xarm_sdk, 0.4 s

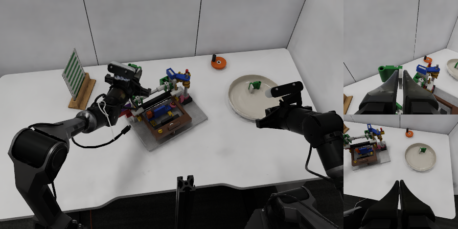R 199 -271 300, 68 16 -71, 21 -98 -2, 0. L 433 74 231, 86 -43 -26, -46 -89 -5, 6. Camera -291 43 1039, 57 -6 -82, -10 -99 0
right.set_servo_cartesian([198.7, -271.2, 299.8, -178.5, -44.6, 10.8])
right.set_gripper_position(0)
left.set_servo_cartesian([432.5, 74.1, 231.5, -169.4, -75.0, -37.6])
left.set_gripper_position(47)

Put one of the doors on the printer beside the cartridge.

right.set_servo_cartesian([198.5, -271.3, 299.5, -178.6, -44.6, 10.9])
left.set_servo_cartesian([378.7, 69.9, 222.2, -175.3, -72.3, -31.1])
left.set_gripper_position(0)
